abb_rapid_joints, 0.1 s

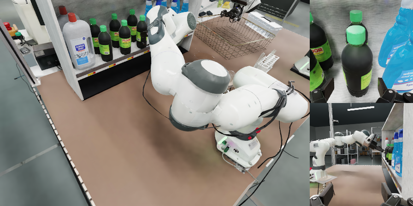R joints 5 35 12 -101 88 97 -136, 566 -99 283, -18 98 0, 98 18 -1, 88. L joints 86 78 -92 -131 131 132 -68, 684 537 281, 85 -1 -53, -1 -100 2, 79. Camera -58 1145 768, 47 -47 -75, -63 -77 9
T_ROB_R: MoveAbsJ [4.6,35.3,12.3,-100.8,87.9,97.0,-136.3], vmax, fine, tool0;
T_ROB_R: g_MoveTo 88.1;
T_ROB_L: MoveAbsJ [86.1,77.6,-92.0,-130.5,131.4,132.4,-67.7], vmax, fine, tool0;
T_ROB_L: g_MoveTo 79.2;

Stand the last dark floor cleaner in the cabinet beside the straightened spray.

T_ROB_L: MoveAbsJ [88.4,77.3,-92.7,-133.5,131.7,131.6,-68.7], vmax, fine, tool0;
T_ROB_L: g_MoveTo 78.6;
